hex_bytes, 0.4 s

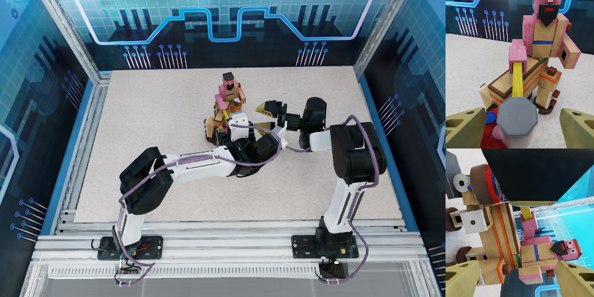R 105 770 553, -98 2 19, 2 -98 22, 64. L 16 754 509, -26 28 92, 96 -2 28, 61. Camera 933, -2 87 49, 100 2 0

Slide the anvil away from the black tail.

8008008008008008004F28198026FA7ED7F27F753F
